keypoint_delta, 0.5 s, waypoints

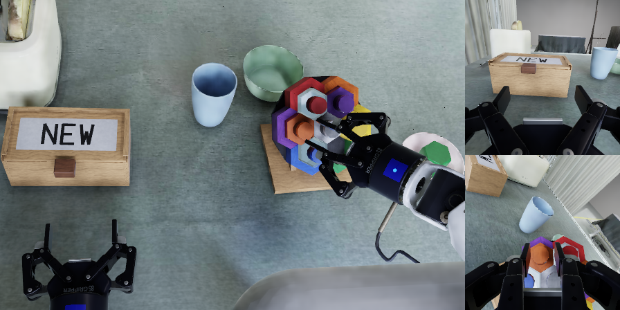R 224 698 503, -67 35 66, 40 -58 71, 33. L -118 765 364, -11 1 99, 99 -5 11, 88. Camera 845, 11 83 54, 99 -13 0

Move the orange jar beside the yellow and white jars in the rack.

R492531525502499502498504496
